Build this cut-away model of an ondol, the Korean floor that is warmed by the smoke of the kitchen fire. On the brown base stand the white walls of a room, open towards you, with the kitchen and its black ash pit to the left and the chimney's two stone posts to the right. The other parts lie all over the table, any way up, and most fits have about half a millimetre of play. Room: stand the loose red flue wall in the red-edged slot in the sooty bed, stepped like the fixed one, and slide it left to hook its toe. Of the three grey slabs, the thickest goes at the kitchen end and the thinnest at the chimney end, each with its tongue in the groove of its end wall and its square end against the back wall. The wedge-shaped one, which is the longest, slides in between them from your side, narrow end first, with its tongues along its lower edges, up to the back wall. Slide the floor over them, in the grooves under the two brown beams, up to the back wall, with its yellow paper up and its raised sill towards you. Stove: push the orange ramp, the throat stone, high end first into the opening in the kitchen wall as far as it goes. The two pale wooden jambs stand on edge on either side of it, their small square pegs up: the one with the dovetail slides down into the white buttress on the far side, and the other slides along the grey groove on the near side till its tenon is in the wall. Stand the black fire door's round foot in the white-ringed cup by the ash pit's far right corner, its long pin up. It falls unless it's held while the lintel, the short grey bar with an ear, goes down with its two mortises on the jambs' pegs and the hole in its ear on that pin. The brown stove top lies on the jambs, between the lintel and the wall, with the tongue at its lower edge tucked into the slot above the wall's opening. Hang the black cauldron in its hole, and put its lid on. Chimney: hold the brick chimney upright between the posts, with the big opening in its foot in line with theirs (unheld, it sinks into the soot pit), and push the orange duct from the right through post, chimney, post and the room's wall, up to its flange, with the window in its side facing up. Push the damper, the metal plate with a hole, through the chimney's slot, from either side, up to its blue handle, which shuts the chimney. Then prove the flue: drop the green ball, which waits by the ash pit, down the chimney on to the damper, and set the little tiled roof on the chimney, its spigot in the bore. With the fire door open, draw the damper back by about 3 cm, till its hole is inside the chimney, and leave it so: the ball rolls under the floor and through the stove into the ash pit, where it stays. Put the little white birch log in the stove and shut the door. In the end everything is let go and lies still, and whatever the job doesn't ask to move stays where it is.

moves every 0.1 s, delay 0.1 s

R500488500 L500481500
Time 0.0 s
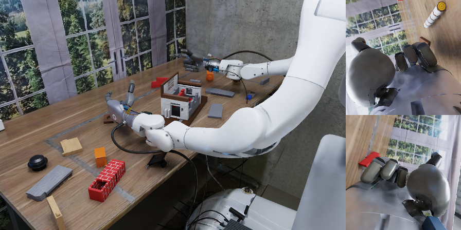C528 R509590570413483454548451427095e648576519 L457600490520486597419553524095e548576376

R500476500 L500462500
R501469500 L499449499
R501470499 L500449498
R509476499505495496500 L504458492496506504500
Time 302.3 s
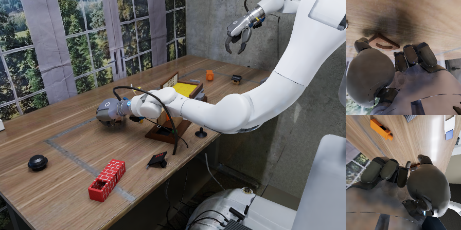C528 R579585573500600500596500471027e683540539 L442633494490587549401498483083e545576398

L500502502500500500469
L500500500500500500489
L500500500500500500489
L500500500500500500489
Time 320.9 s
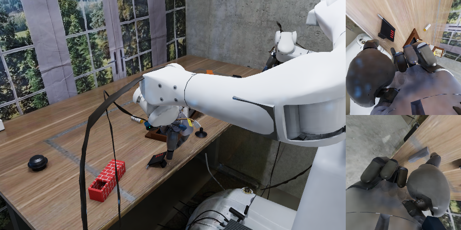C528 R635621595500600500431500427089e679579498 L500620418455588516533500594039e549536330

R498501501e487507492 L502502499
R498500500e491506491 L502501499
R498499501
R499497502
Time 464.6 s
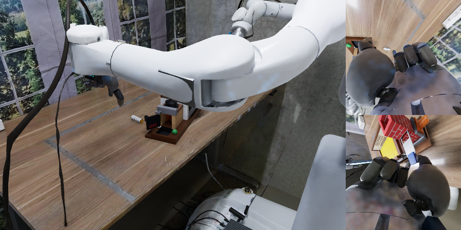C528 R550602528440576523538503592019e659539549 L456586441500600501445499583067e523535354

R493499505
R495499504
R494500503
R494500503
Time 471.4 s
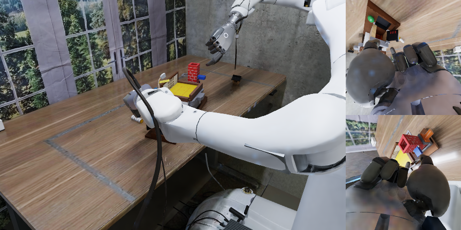C528 R544585535445579526559515579035e659525553 L493602449527585546418496557036e558553334

R501486514493514499500 L525518508510491492500
R501490515496510499500 L523517506507494493500
R502492515496509500500e507503497 L519523506506495492500
R502490514494512499500e509503497 L514526509508494493500
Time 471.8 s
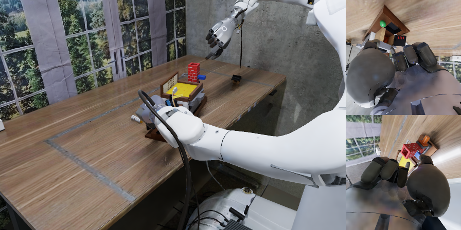C528 R544580539449582527570521568035e663523552 L499608452529576558412498548036e568559335

R502492515495512499500 L515529508507494493500
R503491518495513498500 L508515505504497496500e511512508
R503489522493516498500 L502503502
R503489526493517498505 L498498501
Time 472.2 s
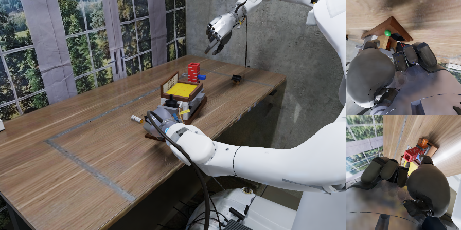C528 R545575545456585528582526551035e666523551 L504616453531571564410501543036e572563337

R504491527493518497505e509500496 L498498501
R505493526492518496505e508503496 L498499501
R505493525492517497500
R507495526492517496500
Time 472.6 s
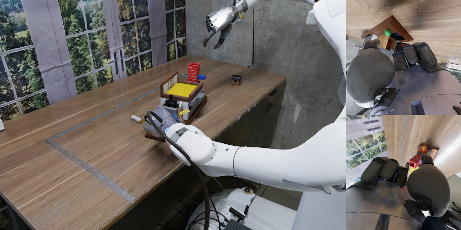C528 R546571555467590527593526526041e670521550 L503615453531571564410501543036e572564338

R509496527493518496500
R510499527493517495505e509500496
R511501525492517495505e506505496
R511502524491517496505
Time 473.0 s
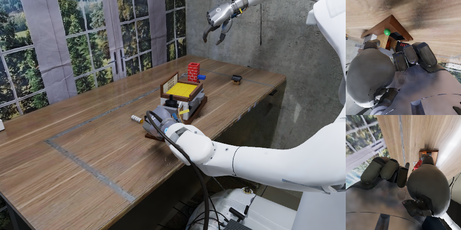C528 R549569565478595523597522500045e673518549 L503615453531571564410500543036e572564338

R513503526492517495500
R516506527492517494505
R517508527492516494500e507499496
R521512527491516494505e507505496
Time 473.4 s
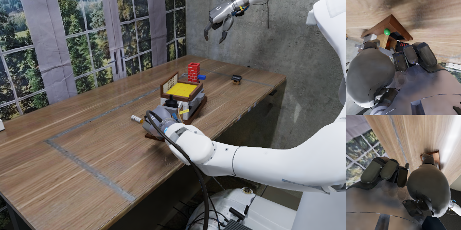C528 R555570575490598515596514475050e676517547 L503615453531571564410500543036e572564338

R521513525490517495500
R524517524491515495505
R527521523493514495500e509511494
R522518518494511496500e507519495
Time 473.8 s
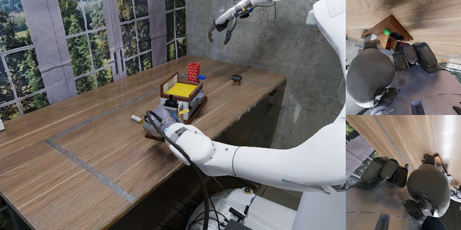C528 R564575585498600504589504454056e679519546 L503615454531571564410500543036e572564338

R521519513496506499500
R522521514498503500500
R526525515498502499500e505527493
R518517510e502528494
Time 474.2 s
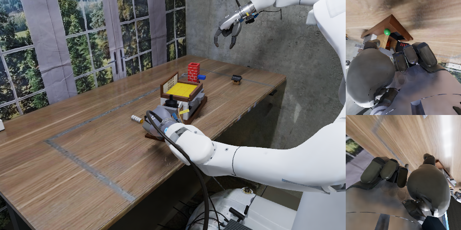C528 R573584590500600501586500449056e681526543 L503615454531571564410500543036e572564338

R514515507
R517516508
R525527509e505523491
R517520505e501522492
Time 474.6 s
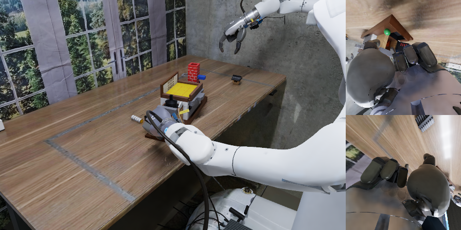C528 R580592594500600501586500449056e682534541 L503615454531571564410500543036e572564338

R514518503
R515519505
R521528504
R515522501
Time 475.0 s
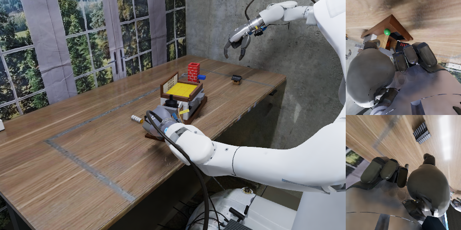C528 R587600595499600500586501449056e683540539 L503615454531571564410500543036e572564338

R510518500
R507517500
R507518499
R506515498
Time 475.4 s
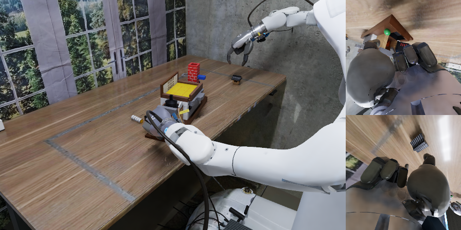C528 R590607596499600500586501449056e684542537 L503615454531571564410500543036e572564338

R505512499
R504510499
R503509499
R502508499
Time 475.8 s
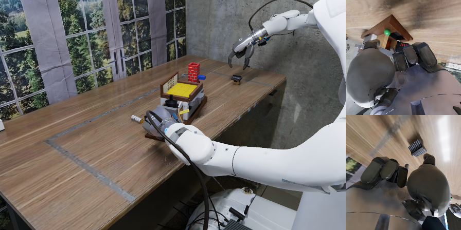C528 R592611595499600500586500449056e684543537 L503615454531571564410500543036e572564338

R503508499
R502507499
R501504499
R501502499
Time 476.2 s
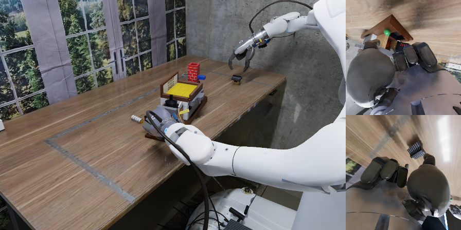C528 R592613595499600500586500449056e684544536 L503615454531571564410500543036e572564338

hold
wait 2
L500510502
L500520504
L501522506
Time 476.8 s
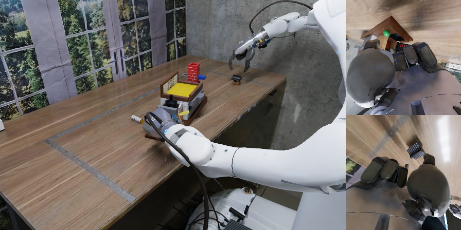C528 R592613595499600500586500449056e684544536 L503619454531571563410500543036e571565339

L502518507
L502513508
L503510508
L503507508
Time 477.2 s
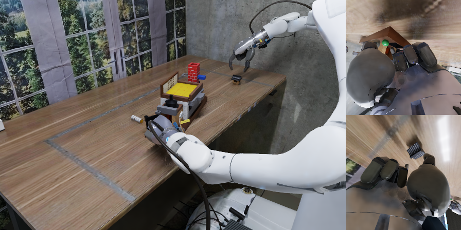C528 R593613595499600500586500449056e684544536 L504625457531571563410500543036e571568342

L502506507
L500504504500499500473
L499501501500499500473
L498501499500499500493
